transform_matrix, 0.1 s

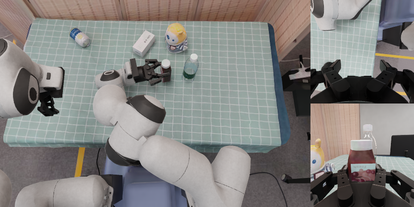R 533 -114 119, 15 -99 1, -99 -15 0, 47. L 328 298 330, 0 -1 -100, -100 2 0, 85. Camera 39 -48 1071, 32 -1 -95, -6 -100 -1
right matrix: 0.002 -0.989 0.148 0.533 0.014 -0.148 -0.989 -0.114 1.000 0.004 0.014 0.119; gripper: 0.047
left matrix: -0.018 -1.000 -0.004 0.328 -1.000 0.018 -0.005 0.298 0.005 0.004 -1.000 0.330; gripper: 0.085

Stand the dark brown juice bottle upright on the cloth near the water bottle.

right matrix: 0.002 -0.990 0.144 0.533 0.009 -0.144 -0.990 -0.114 1.000 0.003 0.008 0.109; gripper: 0.007
left matrix: -0.018 -1.000 -0.005 0.328 -1.000 0.018 -0.006 0.298 0.006 0.005 -1.000 0.330
